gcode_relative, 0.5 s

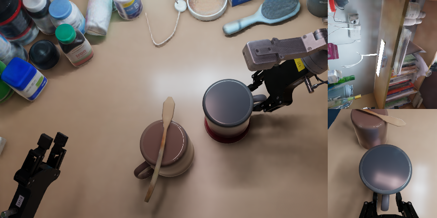R 417 -182 80, 3 66 -75, 100 -4 0, 36. L 383 170 265, 63 -69 35, -27 23 93, 37. Camera 139 -44 884, 36 5 -93, -28 -95 -16

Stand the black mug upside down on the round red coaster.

T1 G91 G1 X-0.9 Y-8.6 Z35.4 A-0.1 B0.1 C-0.1 S37.2
T2 G91 G1 X0.0 Y0.0 Z0.0 A0.0 B0.0 C0.0 S37.2
